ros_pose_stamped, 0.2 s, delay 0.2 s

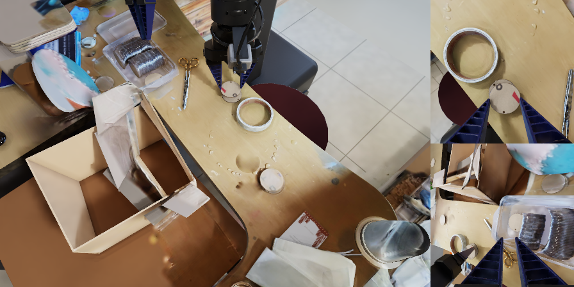R 415 105 113, 38 46 -80, 10 -88 -46, 21. L 317 286 29, 21 27 -94, 79 -61 0, 48. Camera 626 575 549, -30 -34 -89, -75 67 0
right_pose: {position: {x: 0.4145, y: 0.1046, z: 0.1125}, orientation: {x: -0.949, y: -0.001, z: -0.203, w: 0.240}}
right_gripper: {position: 0.0207}
left_pose: {position: {x: 0.3171, y: 0.2861, z: 0.0294}, orientation: {x: -0.885, y: -0.432, z: -0.157, w: 0.074}}
left_gripper: {position: 0.0476}

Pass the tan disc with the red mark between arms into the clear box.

right_pose: {position: {x: 0.4062, y: 0.1179, z: 0.1244}, orientation: {x: -0.938, y: -0.011, z: -0.220, w: 0.268}}
right_gripper: {position: 0.0223}
left_pose: {position: {x: 0.3211, y: 0.2795, z: 0.0601}, orientation: {x: -0.874, y: -0.467, z: -0.135, w: -0.006}}
left_gripper: {position: 0.0435}
